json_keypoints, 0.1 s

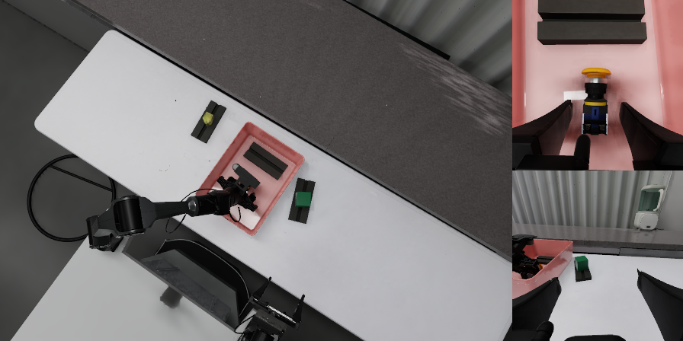R 184 -275 174, 99 9 -11, 10 -99 10, 100. L 374 6 33, 43 -6 -90, -11 -99 1, 61. Camera 251 -132 1303, 15 11 -98, 56 -83 0
{"right": {"points": [65.1, -285.0, 187.8, 178.1, -215.4, 168.5, 189.6, -334.1, 180.2]}, "left": {"points": [322.8, 12.7, 141.0, 369.5, -34.4, 33.2, 378.7, 46.4, 32.5]}}

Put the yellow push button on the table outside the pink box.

{"left": {"points": [323.2, 13.6, 137.3, 369.9, -32.3, 29.1, 378.3, 46.7, 28.4]}}
